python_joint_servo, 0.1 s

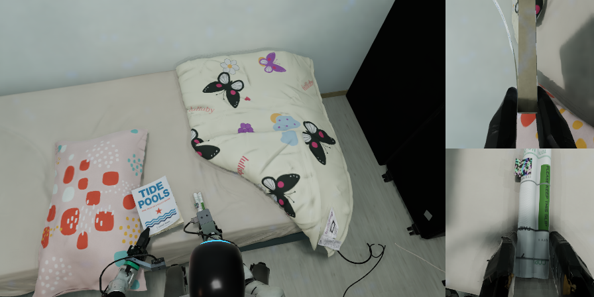R joints -50 13 1 67 -10 2 -11, 338 38 10, 72 25 -64, 33 -95 0, 28. L joints -10 44 -15 29 58 -20 41, 275 237 133, 93 -34 -11, -10 5 -99, 15. Camera -28 -20 1248, 49 -2 -87, -4 -100 0
right.servo_j([-0.876, 0.223, 0.026, 1.174, -0.171, 0.040, -0.196])
right.gripper.move(0.028)
left.servo_j([-0.169, 0.767, -0.267, 0.500, 1.014, -0.358, 0.709])
left.gripper.move(0.015)

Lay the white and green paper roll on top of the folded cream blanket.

right.servo_j([-0.870, 0.215, 0.020, 1.175, -0.166, 0.040, -0.194])
right.gripper.move(0.020)
left.gripper.move(0.000)
